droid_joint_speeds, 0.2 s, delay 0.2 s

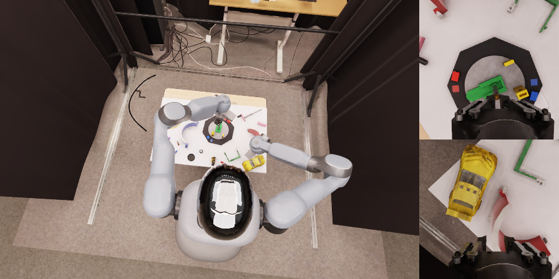R joints 6 38 -73 110 -40 -20 -69, 408 -250 111, 26 -21 -94, 63 78 0, 30. L joints -26 -83 94 -60 -25 18 56, 539 18 100, 0 0 -100, -86 50 0, 10. Camera -1 42 1400, 31 2 -95, 10 -99 1

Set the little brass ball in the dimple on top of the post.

[0.00, 0.00, 0.00, 0.00, 0.00, 0.00, 0.00, 0.70, 0.15, 0.06, -0.26, 0.03, 0.31, 0.04, 0.12, 1.00]
